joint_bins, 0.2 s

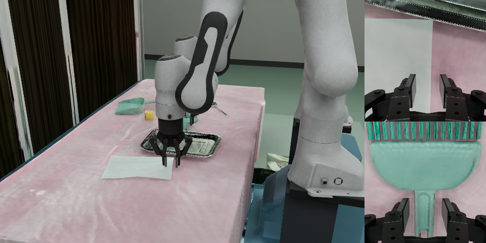R joints 12 26 9 -132 -10 157 52, 481 -49 22, 0 0 -100, -92 -38 0, 37. L joints 4 15 1 -151 -1 166 35, 422 288 26, 0 0 -100, -96 -28 0, 28. Camera 76 1252 582, 28 -88 -38, -95 -30 -1

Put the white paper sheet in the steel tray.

128 128 128 128 128 128 128 112 128 128 128 128 128 128 129 65
